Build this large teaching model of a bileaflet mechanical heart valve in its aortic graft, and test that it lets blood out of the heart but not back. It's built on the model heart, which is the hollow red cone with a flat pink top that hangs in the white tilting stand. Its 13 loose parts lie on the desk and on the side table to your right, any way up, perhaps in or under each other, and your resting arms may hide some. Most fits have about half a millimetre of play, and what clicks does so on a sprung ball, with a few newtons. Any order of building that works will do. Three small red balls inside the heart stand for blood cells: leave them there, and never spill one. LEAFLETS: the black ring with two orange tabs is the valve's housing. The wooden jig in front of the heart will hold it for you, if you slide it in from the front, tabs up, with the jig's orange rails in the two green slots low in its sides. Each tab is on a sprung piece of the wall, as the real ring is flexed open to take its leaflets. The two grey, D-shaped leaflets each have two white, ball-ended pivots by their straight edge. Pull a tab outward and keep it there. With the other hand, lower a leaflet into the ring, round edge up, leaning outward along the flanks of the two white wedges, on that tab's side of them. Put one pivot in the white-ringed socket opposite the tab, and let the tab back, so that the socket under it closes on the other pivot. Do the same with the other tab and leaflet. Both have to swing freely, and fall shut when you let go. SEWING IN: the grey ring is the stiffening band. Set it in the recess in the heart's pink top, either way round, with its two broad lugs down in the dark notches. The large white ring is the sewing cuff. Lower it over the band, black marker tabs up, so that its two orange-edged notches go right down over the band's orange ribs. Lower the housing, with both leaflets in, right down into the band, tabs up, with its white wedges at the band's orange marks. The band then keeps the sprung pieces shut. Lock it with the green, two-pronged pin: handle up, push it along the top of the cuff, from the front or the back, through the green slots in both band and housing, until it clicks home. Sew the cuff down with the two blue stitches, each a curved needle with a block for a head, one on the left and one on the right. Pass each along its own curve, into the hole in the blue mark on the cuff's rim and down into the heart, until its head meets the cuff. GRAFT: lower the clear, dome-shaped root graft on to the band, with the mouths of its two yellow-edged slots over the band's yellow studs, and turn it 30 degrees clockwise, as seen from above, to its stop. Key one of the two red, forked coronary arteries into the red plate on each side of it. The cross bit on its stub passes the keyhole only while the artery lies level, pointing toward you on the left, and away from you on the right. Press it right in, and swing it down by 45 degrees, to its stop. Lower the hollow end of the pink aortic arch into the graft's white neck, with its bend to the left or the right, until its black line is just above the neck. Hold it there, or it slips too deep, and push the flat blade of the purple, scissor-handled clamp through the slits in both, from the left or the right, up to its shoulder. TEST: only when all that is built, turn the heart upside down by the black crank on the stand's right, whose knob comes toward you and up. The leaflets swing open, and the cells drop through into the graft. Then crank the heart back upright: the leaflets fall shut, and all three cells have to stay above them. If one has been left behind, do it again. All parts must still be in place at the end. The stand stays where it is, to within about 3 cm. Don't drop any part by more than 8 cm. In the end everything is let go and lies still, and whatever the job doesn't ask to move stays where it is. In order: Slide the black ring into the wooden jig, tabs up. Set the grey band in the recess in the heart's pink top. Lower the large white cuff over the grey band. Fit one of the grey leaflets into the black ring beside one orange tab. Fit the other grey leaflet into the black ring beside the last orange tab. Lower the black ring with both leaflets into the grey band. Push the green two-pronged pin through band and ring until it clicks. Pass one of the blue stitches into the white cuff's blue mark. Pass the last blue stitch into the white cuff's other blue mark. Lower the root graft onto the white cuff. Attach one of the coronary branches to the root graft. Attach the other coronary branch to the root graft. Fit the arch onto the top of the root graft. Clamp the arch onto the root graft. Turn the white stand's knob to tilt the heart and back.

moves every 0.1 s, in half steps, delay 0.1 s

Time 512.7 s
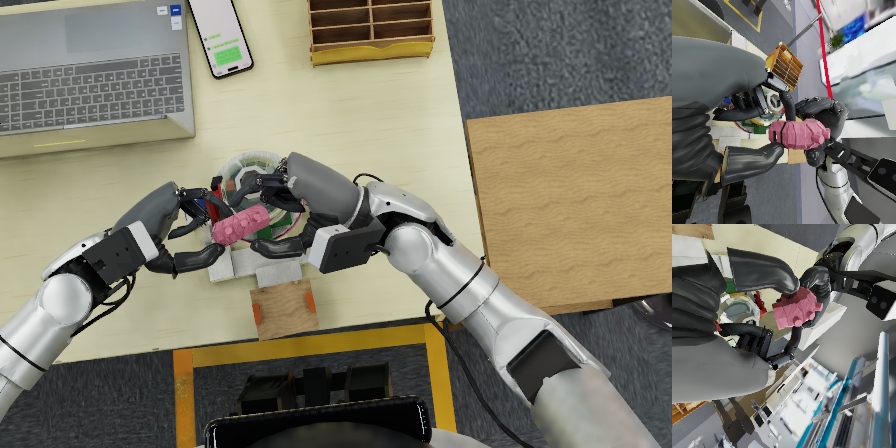C579 R475725294407507464463474589042e565742249 L466729291596513475475502403025e385728226

R500500500500500500460
R500500500500500500460
R501500498500500500476
R501500498500500500477
R501500498500500500477
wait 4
L500500500500498500514
hold
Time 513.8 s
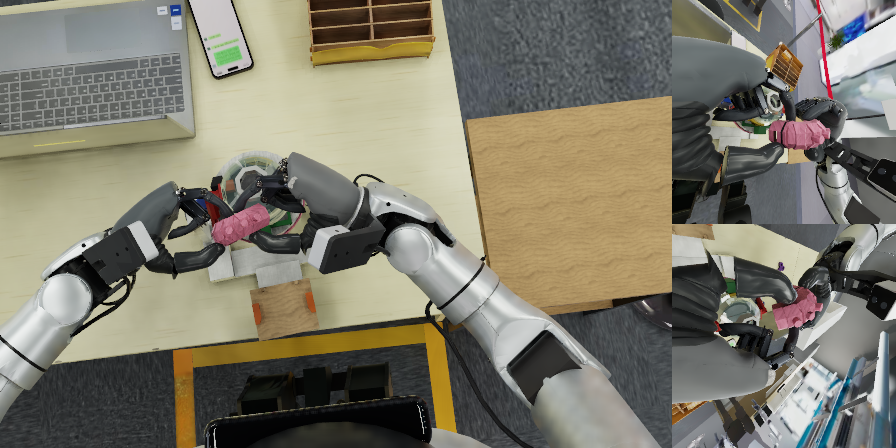C579 R475725294407507464464474589026e565742249 L466729291596513475475502403025e385728226

L500500500500500500496
L500500500500500500489
R499500504
hold
hold
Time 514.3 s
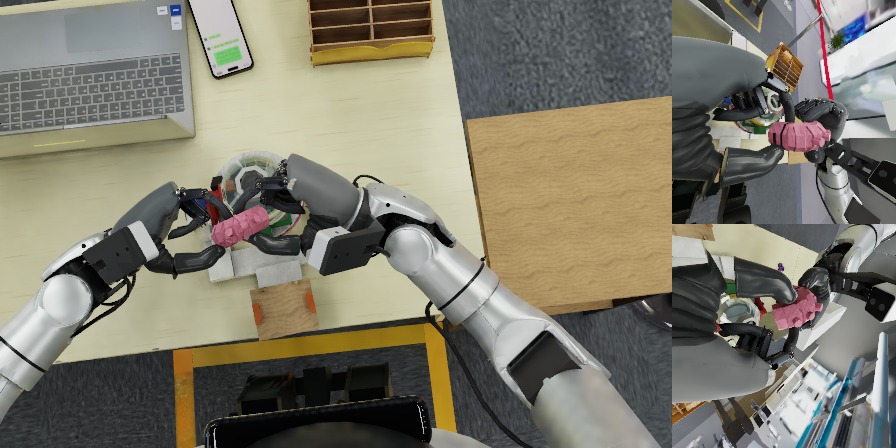C579 R475725294407507464463474589026e565742249 L466729291596513476475502403027e385728226

hold
hold
hold
hold
hold
hold
L501500498500500500505
L501500498500500500505
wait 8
L501500498500502500518
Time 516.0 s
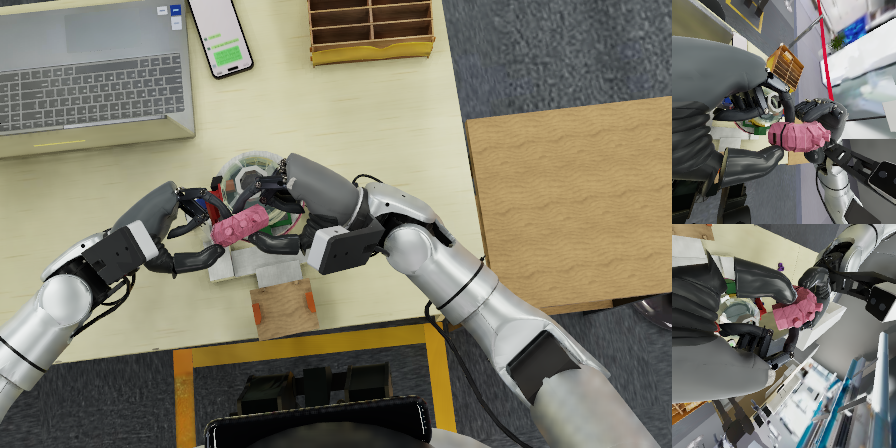C579 R475725294407507464463474589026e565742249 L466729292596513476476502403028e385728226

L501500498500502500518
L500500500500500500509
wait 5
L492500504
L485502506
L479502511
